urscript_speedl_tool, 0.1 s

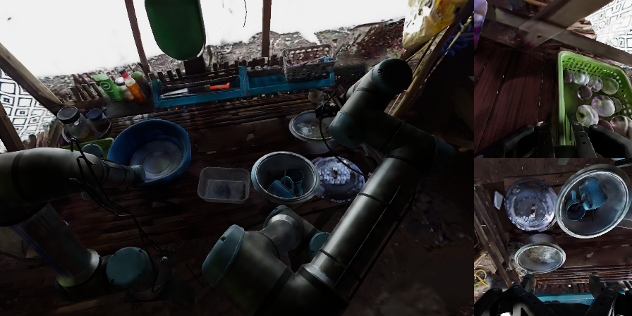R 303 623 568, -3 89 46, -100 0 -8, 88. L -702 999 574, -55 81 19, -20 -35 92, 24. Camera 1037, -1 83 55, 100 2 0

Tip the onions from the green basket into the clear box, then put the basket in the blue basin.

speedl(in_tool([0.000, 0.000, 0.000, 0.00, 0.00, 0.00]), a=5) # right
rq_move(0) # right
speedl(in_tool([-0.003, 0.000, -0.002, 0.00, 0.00, 0.00]), a=5) # left
rq_move(185) # left
